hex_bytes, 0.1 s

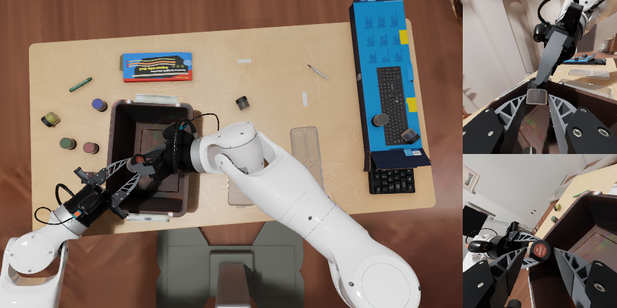R -197 678 36, -90 43 -6, 31 74 60, 49. L -222 690 31, 67 26 69, 66 21 -72, 32. Camera 875, 1 100 9, 100 -1 0

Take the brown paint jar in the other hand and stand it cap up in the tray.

8048097F9800800800EB0800800800800800800FFF
